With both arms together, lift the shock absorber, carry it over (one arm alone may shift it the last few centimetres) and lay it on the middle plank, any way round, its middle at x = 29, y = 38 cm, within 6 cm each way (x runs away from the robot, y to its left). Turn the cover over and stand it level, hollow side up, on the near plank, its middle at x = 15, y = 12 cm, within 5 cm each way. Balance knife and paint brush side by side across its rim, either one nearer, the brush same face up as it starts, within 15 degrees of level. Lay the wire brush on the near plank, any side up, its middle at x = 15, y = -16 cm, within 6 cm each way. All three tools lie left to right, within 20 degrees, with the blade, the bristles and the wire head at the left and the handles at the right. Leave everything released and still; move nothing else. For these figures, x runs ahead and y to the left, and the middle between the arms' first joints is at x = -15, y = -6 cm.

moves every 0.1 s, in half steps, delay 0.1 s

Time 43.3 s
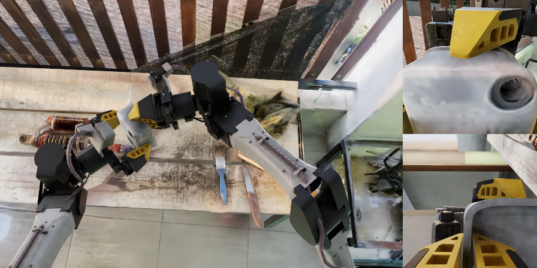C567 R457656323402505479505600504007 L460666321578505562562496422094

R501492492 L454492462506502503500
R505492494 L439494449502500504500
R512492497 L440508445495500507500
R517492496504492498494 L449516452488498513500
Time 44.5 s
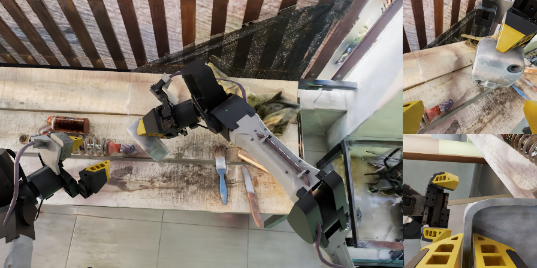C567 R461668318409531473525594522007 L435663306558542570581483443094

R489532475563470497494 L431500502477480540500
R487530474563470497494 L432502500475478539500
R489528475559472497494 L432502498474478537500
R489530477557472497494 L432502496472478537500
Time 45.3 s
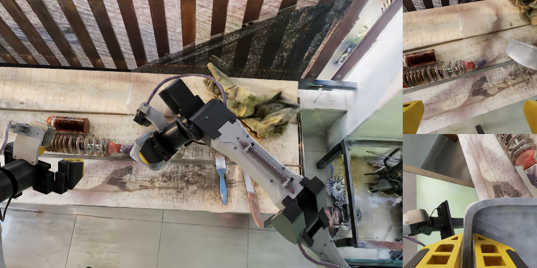C567 R460682309424559474528566570007 L419661303525576560595493469094

R497548473544478483494 L468506500488492517500
R499544474544478483494 L484508500493498509500
R501536472544480485494 L492506501495502506500
R499514476548480489494 L496506502
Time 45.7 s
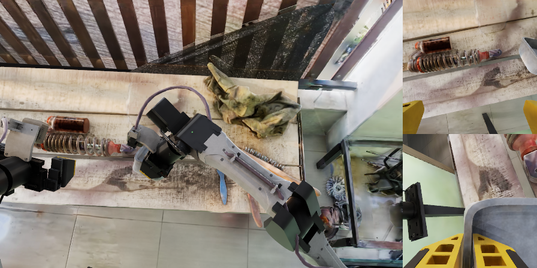C567 R460696304436574480526545585007 L414661303514581557597500476094

R501498476550480490494 L498506502
R499488478549480492494 L500506502
R498488480549480492494 L500506502
R498494480550480490494 L500506502
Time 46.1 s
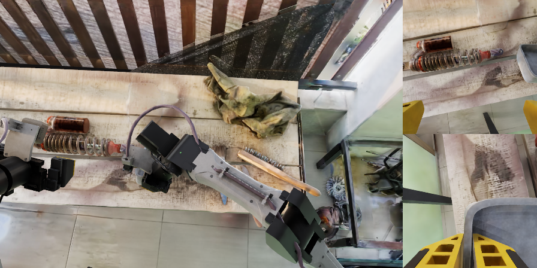C567 R460705299447584490518522596007 L413661303514581556597500476094

R500502480548482487494 L500506502
R500504484546484487494 L500506502
R500502486546484489494 L500504502
R499502494539488492494
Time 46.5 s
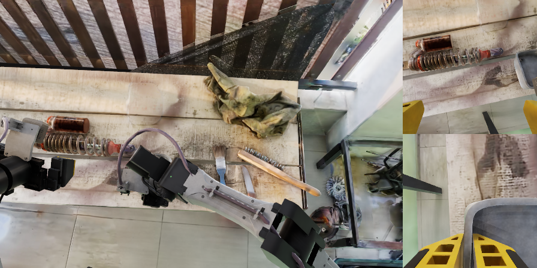C567 R459713294457590503507499600007 L413662303514582555597500476094

R500502498533492496494
R499500506524496501494
R499496508516500504494
R497490508509502505494
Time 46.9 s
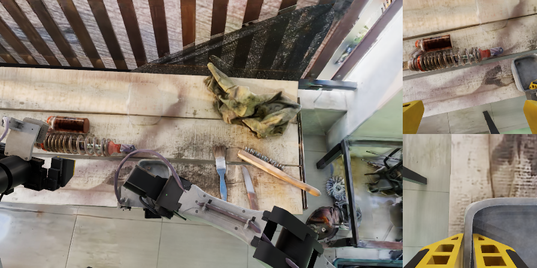C567 R460721292461591514499484599007 L413662303514582555597500475094

R499486506506502505494
R500492502
R502496502
R502502500
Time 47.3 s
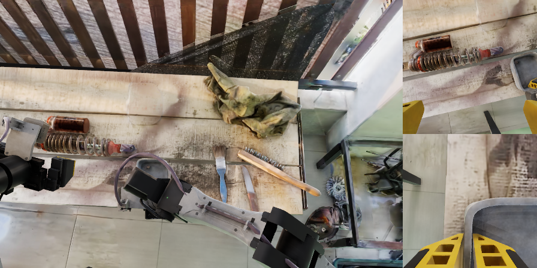C567 R459721292460590518498480598007 L413662303514582555597501474094

R502508500
R502512500
R504518500
R504520498
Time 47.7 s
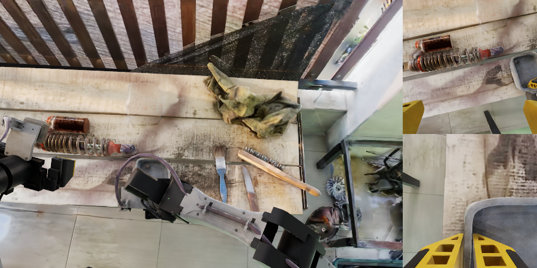C567 R459721293459589519499479598007 L413662303514582555597501474094

R506520497494502499494
R508520497494502497494
R508520497494504497494
R508520497494504497494
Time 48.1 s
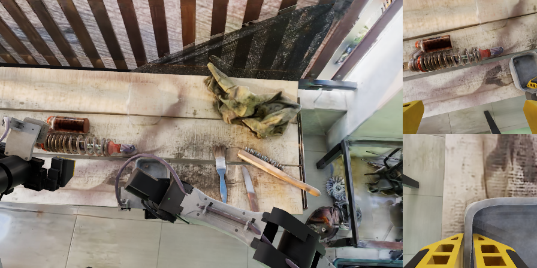C567 R458721293458589519499478598007 L413662303514582555597501474094

R508520497494504497494
R508520497494502497494
R508520497494502497494
R508520497494502497494
R508526497494504497494
R508532497494504497494
R500500500500500500494
R500500500
hold
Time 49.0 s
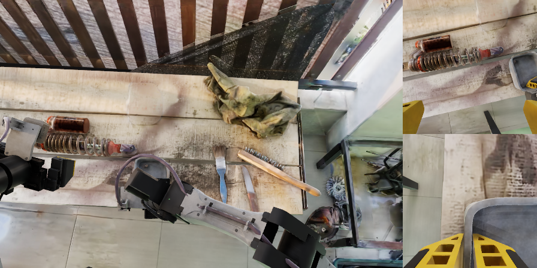C567 R458721293457588520499478597007 L413662303514582555597501474094

hold
R500500500498502500536
R500500500498502500536
R500500500498502502523
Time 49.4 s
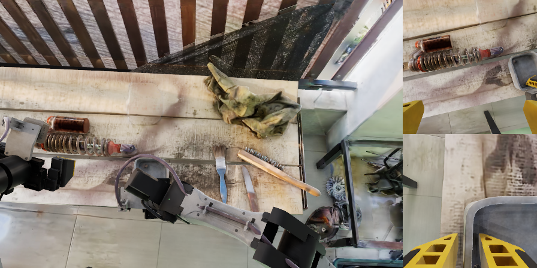C567 R458721293457588520498477597030 L413662303514582555597501474094

hold
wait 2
R498456500
R498410502
R495376511499506506500
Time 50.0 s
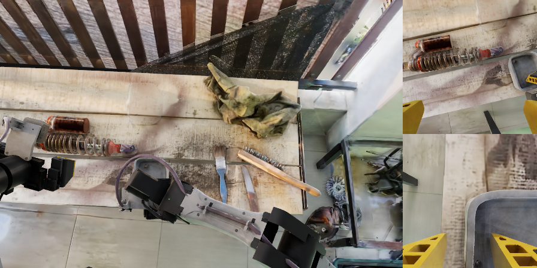C567 R461721292463591518497480598041 L413662303514582555597501474094

R485352522504510517500
R501368526502520518500
R513388528502528518500
R531420532500540518500
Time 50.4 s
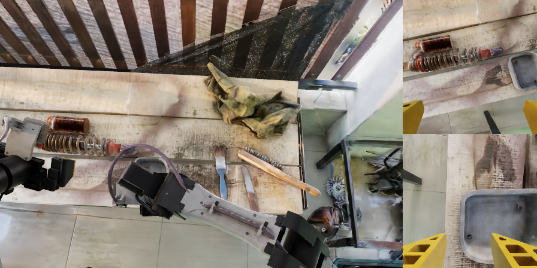C567 R460705293461590520501479598041 L413662303514582555597500474094

R544444539498550516500
R558466539496556514506
R562482539495558511506
R564488538495560511506
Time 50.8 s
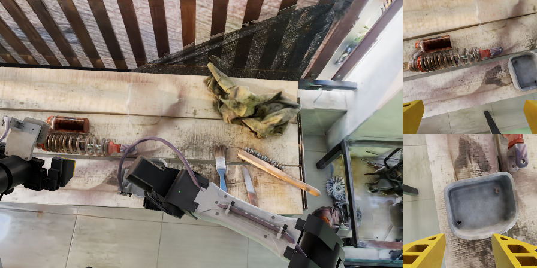C567 R466700297461588527521479596045 L413662303514582555597500474094

R564486538494560513500
R566482538494562513500
R564480538496562514500
R564480540496562516500
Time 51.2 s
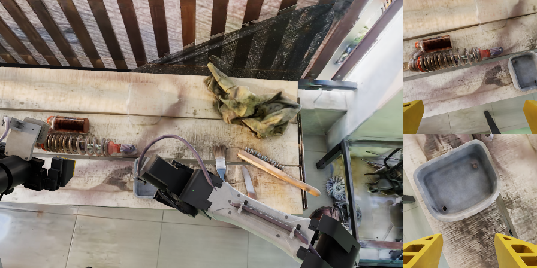C567 R477702301468588536549483586049 L413662303514582555597500474094

R564482538498562516500
R566484538496562514507
R564484538498562514507
R566484538498560514505
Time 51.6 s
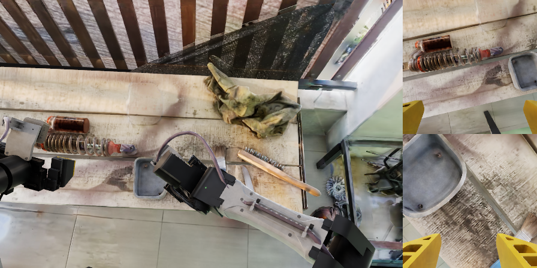C567 R485702305474587541569486572054 L413662303514582555597500474094

R568486536498560514500
R568486536498562514500
R569486534499562512500
R571488532497562512505
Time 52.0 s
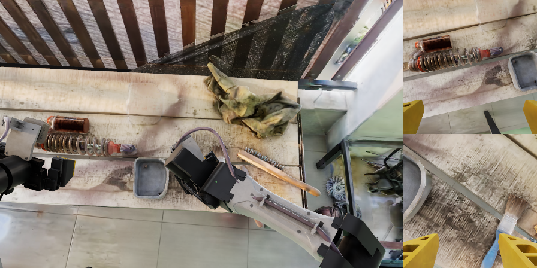C567 R496702310484587546587491548057 L413662303514582555597500474094

R571490532499560512505
R565496530499556512500
R560504525501552512500
R548520520501542510500
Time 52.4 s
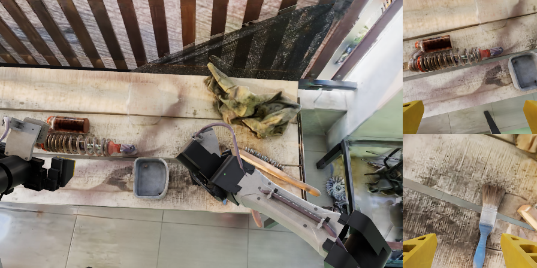C567 R504703313492588547596494527061 L413662303514582555597500474094

R538526517501534508500
R526518515501526506500
R521518512502518504500
R515520512502514502500
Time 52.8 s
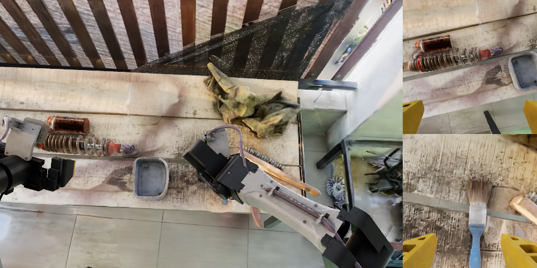C567 R508708314496588548599497514061 L413662303514582555597500474094

R515526508502510500500
R513526508502510500500
R515528506500508498500
R513526508500508498500
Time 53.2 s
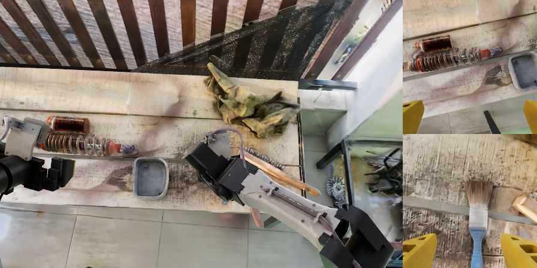C567 R508710314495587549599499512061 L413662303514582555597500474094

R513528508498508498500
R513530508498508498500
R513528506498508496500
R515526506496508496500
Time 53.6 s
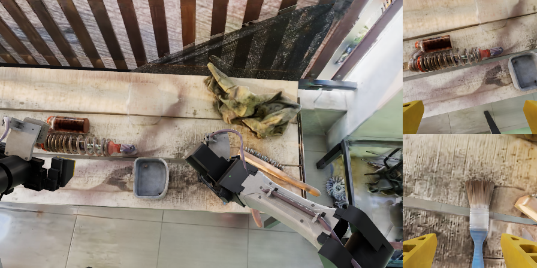C567 R508711314494587549599500512061 L413662303514582555597500474094

R515522506496508496500
R513522506498506496500
R513522506498508496500
R513522506498508496500
R513520506498506496500
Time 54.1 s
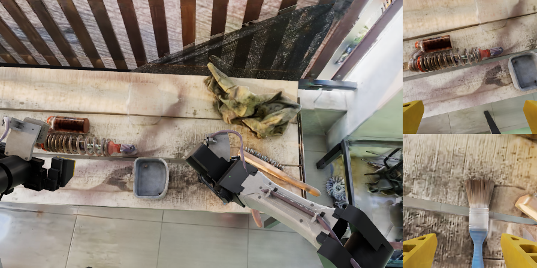C567 R508712314495587549599500511061 L413662303514582555597500474094

R513520506496506496500
R513520506496506496500
R513518506498506496500
R513518506498506496500
R513520506496506496500
R513518508498506496500
R511518507498506496500
R513518506498506496500
R513518506498506496500
R513518506498506496500
R513518506498506496500
R513518508498506496500
R511518507498506498500
R507514505
R506508503
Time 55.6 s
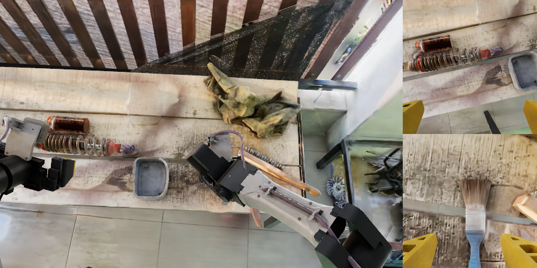C567 R509714315496587549599499510061 L413662303514582555597500474094

R504506502
R504508502
R504506502
R512522503
R518536504
R522548501496504498500
R518550500496504496500
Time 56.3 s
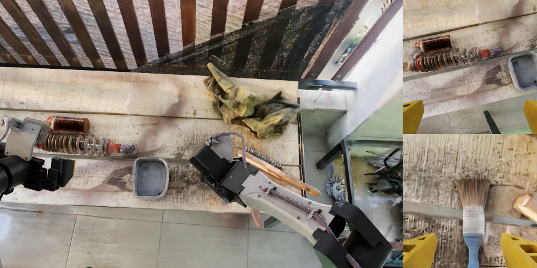C567 R510716315496587550600500509061 L413662303514582555597500474094

R510536499
R508534499
R506530501
R506528501
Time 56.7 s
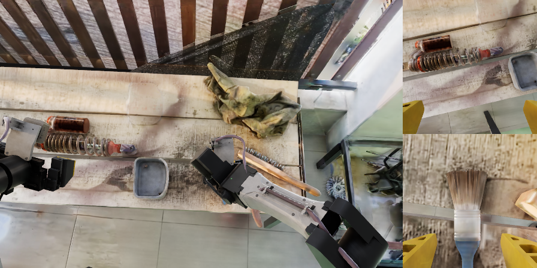C567 R511722315497587550600499508061 L413662303514582555597500474094

R508528501
R506526501
R506524501
R506526501
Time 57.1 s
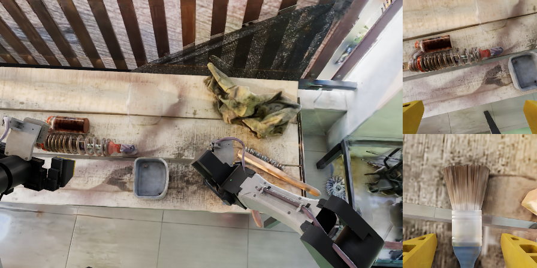C567 R512725315497587550600499508061 L413662303514582555597500474094

R508530499
R508532497
R509532493494500495500
R511532491493500495500
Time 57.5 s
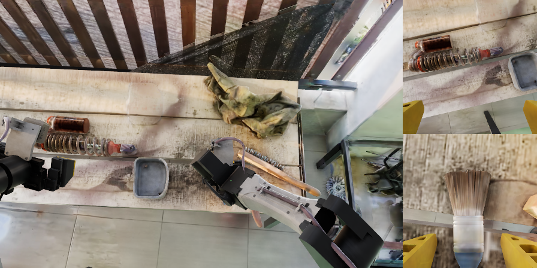C567 R511725316496585552600500508061 L413662303514582555597500474094

R511532489491500495500
R511532489491500495500
R509532489491500495500
R509532489491500495500
R509532489491500495500
R509532489491500495500
R509532489491500495460
R511532489491500495460
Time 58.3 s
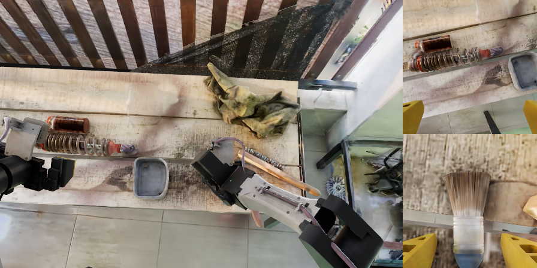C567 R511725317497585552600499507051 L413662303514582555597500474094

R507530489490500497460
R504530486490498499473
R504530486490498499473
R506530487490498499474
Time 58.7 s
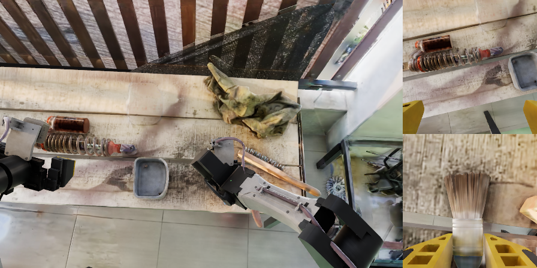C567 R512725317498585553600499507027 L413662303514582555597500474094

R504484486490498499490
R504440486490498499490
R489410487492490501490
R468386496499482508490
R439378505508470517490
